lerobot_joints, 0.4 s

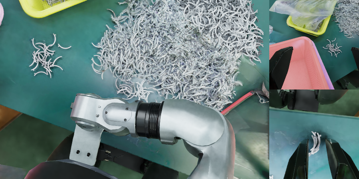R joints -89 -4 92 0 -12 5 75, 112 69 13, -18 -3 -98, -12 99 -1, 21. L joints 55 65 96 -6 -50 45 -81, 147 353 259, 72 -37 -59, -45 -90 2, 82. Camera 172 3 743, 5 3 -100, 38 -92 0
{"right_j1.pos": -88.6, "right_j2.pos": -4.4, "right_j3.pos": 92.4, "right_j4.pos": -0.5, "right_j5.pos": -12.0, "right_j6.pos": 4.9, "right_j7.pos": 74.7, "right_grip.pos": 26, "left_j1.pos": 54.9, "left_j2.pos": 65.2, "left_j3.pos": 96.1, "left_j4.pos": -5.7, "left_j5.pos": -49.7, "left_j6.pos": 45.4, "left_j7.pos": -80.9, "left_grip.pos": 100}

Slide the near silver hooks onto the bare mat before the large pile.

{"right_j1.pos": -90.4, "right_j2.pos": -5.4, "right_j3.pos": 90.6, "right_j4.pos": -3.6, "right_j5.pos": -10.5, "right_j6.pos": 6.1, "right_j7.pos": 76.2, "right_grip.pos": 29, "left_j1.pos": 54.9, "left_j2.pos": 65.2, "left_j3.pos": 96.1, "left_j4.pos": -5.7, "left_j5.pos": -49.7, "left_j6.pos": 45.4, "left_j7.pos": -80.9, "left_grip.pos": 100}
